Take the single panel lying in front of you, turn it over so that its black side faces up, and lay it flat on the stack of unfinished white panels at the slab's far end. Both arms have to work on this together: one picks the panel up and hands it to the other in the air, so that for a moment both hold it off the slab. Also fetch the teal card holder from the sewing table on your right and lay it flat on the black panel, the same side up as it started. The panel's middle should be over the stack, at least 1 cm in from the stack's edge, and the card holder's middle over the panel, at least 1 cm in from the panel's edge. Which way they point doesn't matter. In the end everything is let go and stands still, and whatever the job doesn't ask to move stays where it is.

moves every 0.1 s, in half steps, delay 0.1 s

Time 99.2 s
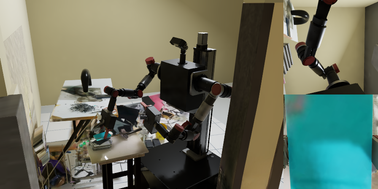C520 R436710621471594481445500584067e494659692 L500650604447474581514403478070e583691595 E488553

R500508500499502497490
R500508500
R500508500
R500508500
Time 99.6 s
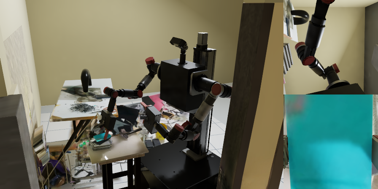C520 R436712621471594481446500584067e494660692 L500650604447474581514403478070e583691595 E488553

R502508501
hold
R500504500
R499506497
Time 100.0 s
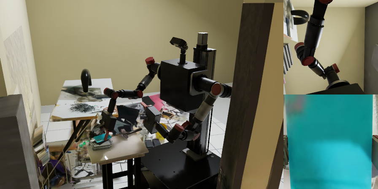C520 R436713621472594481446500584067e494660692 L500650604447474581514403478070e583691595 E488553

R501506498
R500506500
R500508500
R500508500
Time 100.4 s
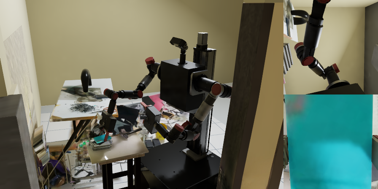C520 R436715621472594481446501584067e494661692 L500650604447474581514403478070e583691595 E488553

R500508500
R500506500
R500506500
R500506500
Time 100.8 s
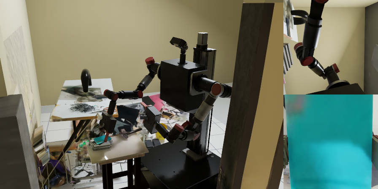C520 R436716621472594481446501584067e494661693 L500650604447474581514403478070e583691595 E488553

R500506500
R500500500
R500500500
R500500500
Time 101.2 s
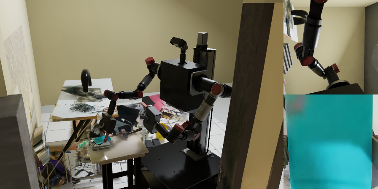C520 R436716621471594481446501584067e494661693 L500650604447474581514403478070e583691595 E488553

R502498501
hold
hold
R500500500500500500514
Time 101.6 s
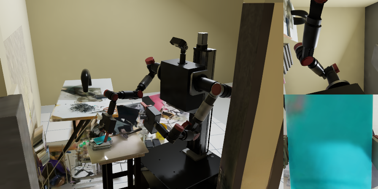C520 R436716621471594481446501584067e494661693 L500650604447474581514403478070e583691595 E488553

hold
hold
hold
hold
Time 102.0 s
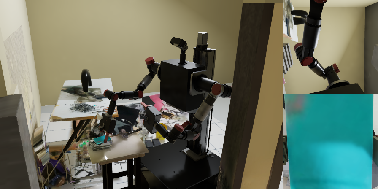C520 R436716621471594481446501584070e494661693 L500650604447474581514403478070e583691595 E488553

hold
R500486500
R500472500
R502450501
R500426500
R498416499
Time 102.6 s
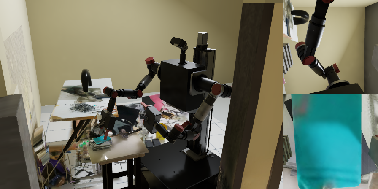C520 R435709622472594482447500585070e493659692 L500650604447474581514403478070e583691595 E488553

R498414499
R499450497
R501488498
hold
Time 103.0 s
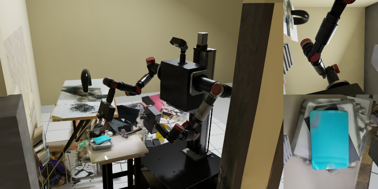C520 R435695621471594481447501585070e491653689 L500650604447474581514403478070e583691595 E488553

hold
hold
hold
hold
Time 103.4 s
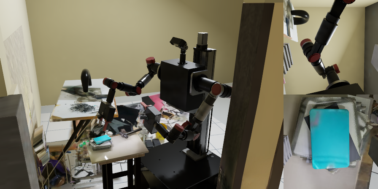C520 R435695621471594481447501585070e491653689 L500650604447474581514403478070e583691595 E488553

hold
hold
hold
hold
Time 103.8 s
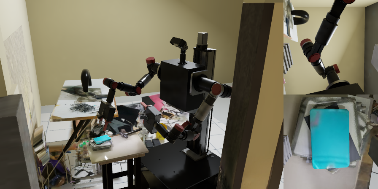C520 R435695621471594481447501585070e492653689 L500650604447474581514403478070e583691595 E488553

hold
hold
hold
hold
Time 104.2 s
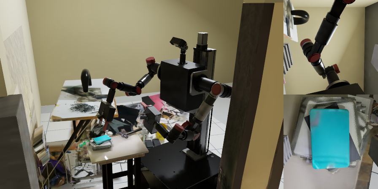C520 R435695621471594481447501585070e492653689 L500650604447474581514403478070e583691595 E488553

done
